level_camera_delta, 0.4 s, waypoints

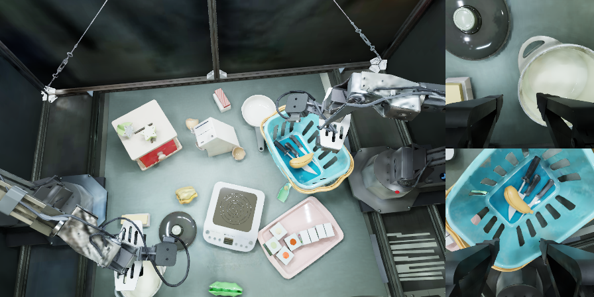R 246 675 305, -1 100 1, 26 -1 97, 44. L -234 797 27, 0 100 0, 1 0 -100, 37. Camera 878, -2 93 38, 100 2 0

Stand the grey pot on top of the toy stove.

R500500500500500500501 L492520505503500505499
